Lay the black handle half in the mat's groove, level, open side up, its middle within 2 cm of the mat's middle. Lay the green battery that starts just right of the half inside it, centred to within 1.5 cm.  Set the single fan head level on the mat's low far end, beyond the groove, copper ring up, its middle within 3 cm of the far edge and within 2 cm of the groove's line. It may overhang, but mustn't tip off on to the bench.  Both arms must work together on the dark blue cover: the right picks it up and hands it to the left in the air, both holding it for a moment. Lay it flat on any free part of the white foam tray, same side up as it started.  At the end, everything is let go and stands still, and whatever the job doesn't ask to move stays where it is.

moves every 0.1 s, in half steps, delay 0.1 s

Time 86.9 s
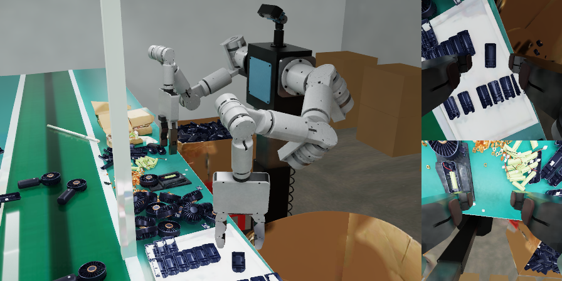C520 R449688746494600498458500591101e476641794 L522687544501595532600502492101e580606556

hold
hold
hold
hold
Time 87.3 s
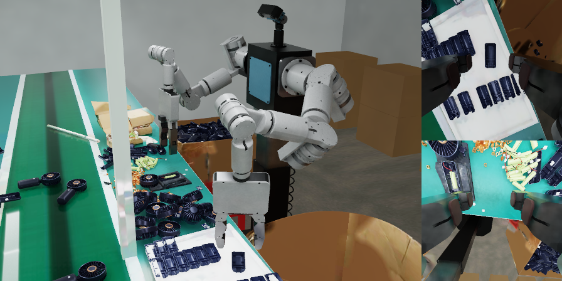C520 R449688746494600498458500591101e476641794 L522687544501595532600502492101e580606556

hold
hold
hold
hold
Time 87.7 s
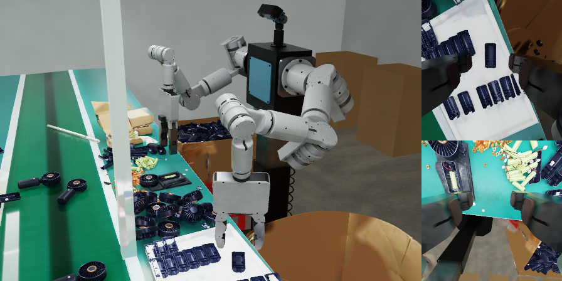C520 R449688746494600498458500591101e476641794 L522687544501595532600502492101e580606556

hold
hold
hold
hold
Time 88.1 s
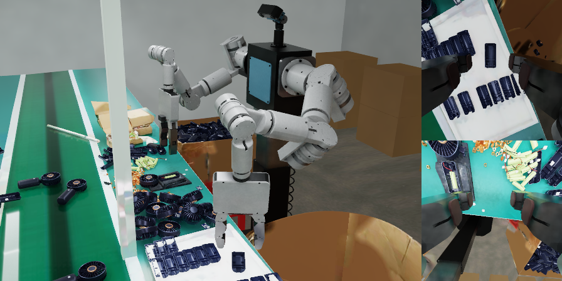C520 R449688746494600498458500591101e476641794 L522687544501595532600502492101e580606556

done
